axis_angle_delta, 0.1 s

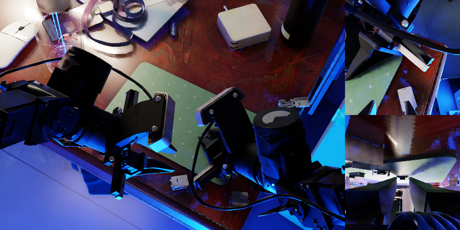R 378 -74 14, 63 52 -58, -64 77 0, 17. L 318 -7 54, -7 -82 -57, -100 8 0, 25. Camera 0 1 704, 52 -2 -85, 1 -100 3

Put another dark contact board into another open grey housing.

right position: -0.5 -0.6 1.8; rotation: 0.50 0.00 -0.87 4.0; gripper: 1.2
left gripper: 2.5
